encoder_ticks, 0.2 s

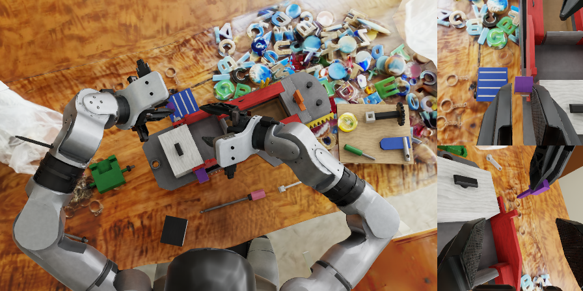R joints -80 -59 49 -10 35 13 40, 316 29 156, 28 87 -41, 73 9 68, 60. L joints -127 70 -99 16 -76 43 -56, 347 99 159, 31 -61 -73, -90 -43 -2, 13. Camera 117 -2 846, 23 1 -97, 4 -100 0
1136,1382,2604,1932,2451,2194,2501,60,603,2845,919,2226,1186,2537,1410,13

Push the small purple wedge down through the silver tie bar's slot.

1136,1381,2603,1932,2450,2197,2497,60,601,2853,932,2199,1158,2543,1437,0
